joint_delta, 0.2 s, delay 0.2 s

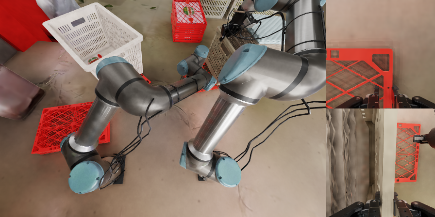R joints 66 -55 51 -87 -79 -36, 754 -426 292, 10 17 -98, -21 97 15, 21. L joints 38 -39 62 -114 -90 -64, 590 -248 26, 0 -1 -100, -21 98 -1, 23. Camera 64 -2 756, 40 -4 -91, -3 -100 3

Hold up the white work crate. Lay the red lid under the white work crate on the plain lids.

R499500498500498500479 L556351766373496556477
